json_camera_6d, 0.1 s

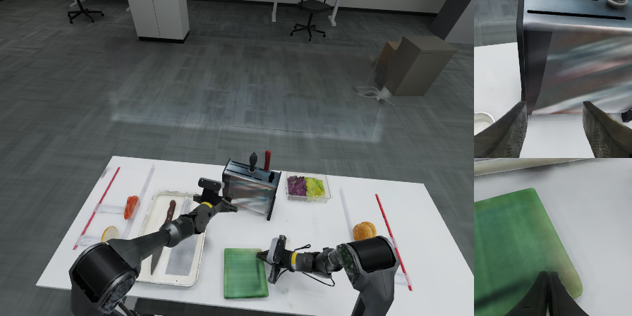R 84 355 841, -78 13 61, 36 -70 62, 0. L -47 133 839, 36 -22 91, 93 17 -33, 45. Camera 897, 3 -66 -75
{"right": {"position": [0.084, 0.355, 0.841], "rotation": [-0.502, -0.705, -0.502, 0.365, -0.698, 0.616], "gripper": 0.000}, "left": {"position": [-0.047, 0.133, 0.839], "rotation": [0.083, -0.960, -0.269, 0.930, 0.172, -0.325], "gripper": 0.045}}

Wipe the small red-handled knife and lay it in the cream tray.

{"right": {"position": [0.086, 0.362, 0.843], "rotation": [-0.525, -0.698, -0.487, 0.356, -0.699, 0.620], "gripper": 0.000}, "left": {"position": [0.017, 0.095, 0.802], "rotation": [0.019, -0.851, -0.524, 0.932, 0.205, -0.300], "gripper": 0.046}}
